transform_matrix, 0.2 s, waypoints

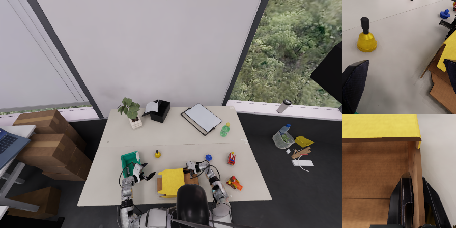R 290 20 22, -8 92 -38, 100 8 -1, 2. L 281 225 91, 64 -68 -35, -66 -72 20, 84. Camera -57 70 1039, 65 3 -76, 3 -100 -1
right matrix: -0.025 0.996 -0.081 0.290 0.375 0.084 0.923 0.020 0.927 -0.007 -0.376 0.022; gripper: 0.002
left matrix: 0.389 -0.660 0.643 0.281 -0.103 -0.724 -0.682 0.225 0.915 0.199 -0.350 0.091; gripper: 0.084

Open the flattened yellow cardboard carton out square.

right matrix: -0.020 0.996 -0.084 0.289 0.374 0.086 0.923 0.019 0.927 -0.013 -0.374 0.021; gripper: 0.000
